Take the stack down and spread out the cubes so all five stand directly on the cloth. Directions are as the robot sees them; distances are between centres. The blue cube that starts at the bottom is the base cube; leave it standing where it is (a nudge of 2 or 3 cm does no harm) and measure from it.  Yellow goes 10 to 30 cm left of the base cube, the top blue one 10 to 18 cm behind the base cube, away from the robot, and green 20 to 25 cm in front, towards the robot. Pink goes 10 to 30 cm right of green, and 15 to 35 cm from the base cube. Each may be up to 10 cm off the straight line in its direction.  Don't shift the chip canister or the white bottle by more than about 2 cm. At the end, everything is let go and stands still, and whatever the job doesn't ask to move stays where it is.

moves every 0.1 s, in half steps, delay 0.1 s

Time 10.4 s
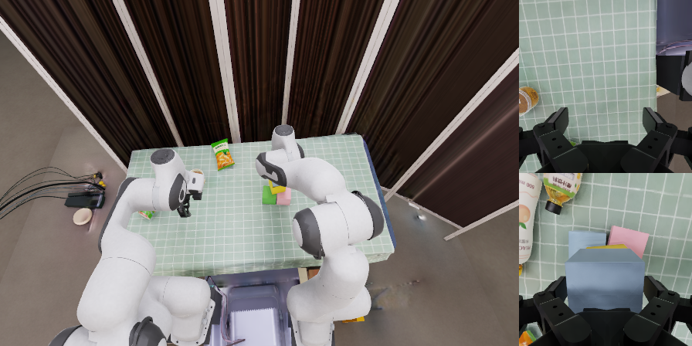C559 R520771408500600500516500401085e545653305 L428739356501600499497499400085e425653239

hold
R500500502500500500460
R500500502500500500460
R500500502500500500460
R500500502500500500460
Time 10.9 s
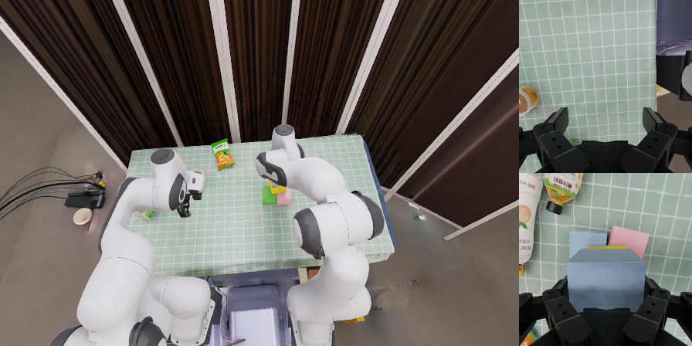C559 R520770408500600500516500401069e545653305 L428739356501600499497499400085e425653239

R495480508500494500460
R491462513500488500460
R475454542498468500460
R461462565498450500460
R451484587498442502490
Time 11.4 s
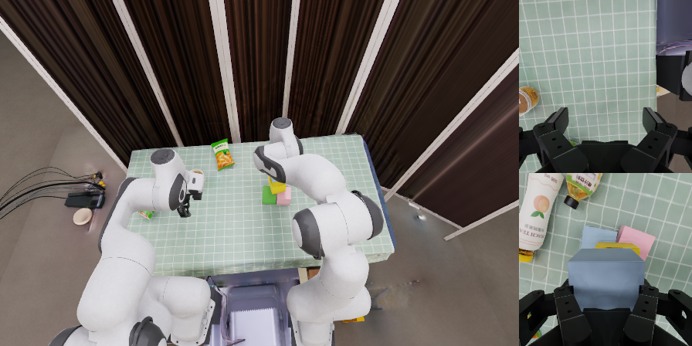C559 R517763413500600501533500405057e544654307 L428739356501600499497499400085e425653239

R451492589498442502490
R453496585498440500490
R451498587500440500490
R454518581500446500490
R460530575498450500490
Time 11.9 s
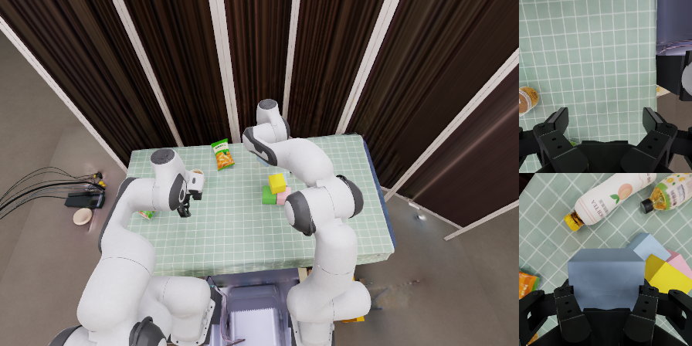C559 R504763435500600500577500436057e541667325 L428739356501600499497499400085e425653239

R474556548498464500490
R484574529498478502490
R497598508500490502490
R500606504
R502598500
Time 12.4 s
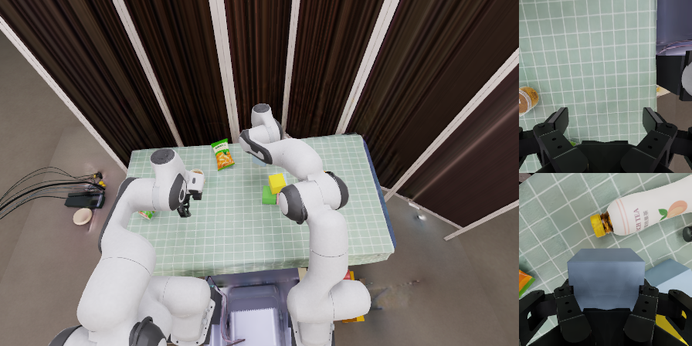C559 R499782444500600499590500456057e539682337 L428739356501600499497499400085e425653239

R500586502
R498564504
R498556504
R500538504
R500528504
